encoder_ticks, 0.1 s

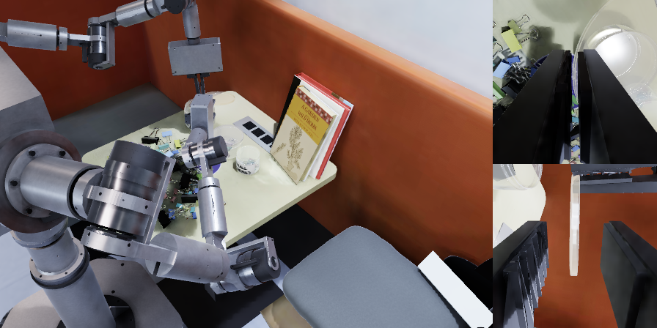R joints 131 -86 -118 -91 15 38 -69, 462 31 186, 68 69 -26, 18 19 97, 31. L joints 11 96 -64 -52 -48 108 -113, 490 114 178, -2 -11 -99, 83 -56 4, 4. Camera -107 -822 939, 46 56 -69, 77 -64 -1
3542,1074,705,1012,2216,2482,1261,31,2168,3137,1325,1460,1505,3276,758,4

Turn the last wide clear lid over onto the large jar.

3585,1046,710,1088,2237,2478,1247,30,2168,3137,1325,1460,1505,3276,758,0
